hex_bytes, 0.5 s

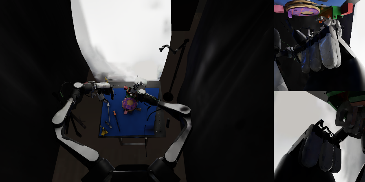R -28 1089 701, -79 54 27, -35 -5 -93, 21, tips 47 98 66, 49 50 71, 27 75 4, 40 74 -11, 54 71 -26. L -192 1050 576, 63 29 -73, 76 -1 65, 27, tips 30 -102 71, 28 -51 74, 13 -73 13, 26 -76 -3, 41 -77 -15. Camera 1206, 0 85 53, 100 0 0

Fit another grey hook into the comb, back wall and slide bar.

7E4803804800800800BFA800800800800800800800800800800800800800800800800800800800800800A9E800800800800800800800800800800800800800800800
